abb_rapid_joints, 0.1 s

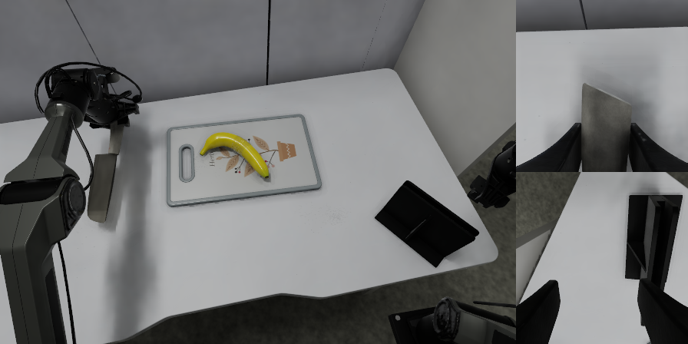R joints -30 69 -52 -2 63 116, 208 -422 195, 16 -17 -97, -53 82 -23, 59. L joints -1 147 -133 2 61 0, 583 277 56, 34 -3 -94, -2 -100 3, 35. Camera 14 22 700, 49 -9 -87, -17 -98 0
T_ROB_R: MoveAbsJ [-30.4,68.7,-52.4,-2.4,63.5,116.4], vmax, fine, tool0;
T_ROB_R: g_MoveTo 59.2;
T_ROB_L: MoveAbsJ [-1.2,146.5,-132.6,2.0,60.6,0.0], vmax, fine, tool0;
T_ROB_L: g_MoveTo 35.0;

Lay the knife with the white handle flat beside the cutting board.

T_ROB_R: g_MoveTo 60.4;
T_ROB_L: MoveAbsJ [-0.1,146.8,-134.3,2.5,62.2,1.0], vmax, fine, tool0;
T_ROB_L: g_MoveTo 0.0;
